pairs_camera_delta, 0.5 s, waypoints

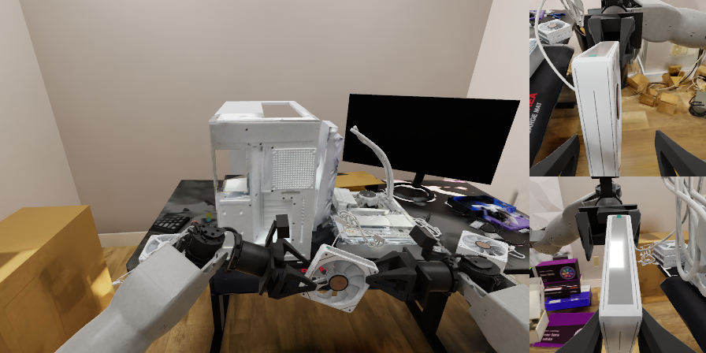R 213 199 530, -100 -1 3, 4 -33 94, 25. L 85 195 520, 94 31 12, -1 38 -93, 60. Base. Camera 572, 0 -93 -38

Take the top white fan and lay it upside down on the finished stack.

R: position x=-10 y=-2 z=-1 rotation rx=+1.6 ry=-1.3 rz=-3.1 grip=-25 | L: position x=+14 y=+3 z=-1 rotation rx=-0.2 ry=+0.3 rz=+0.2 grip=+1 | base forward=+0 left=+0 turn_left=+0.0
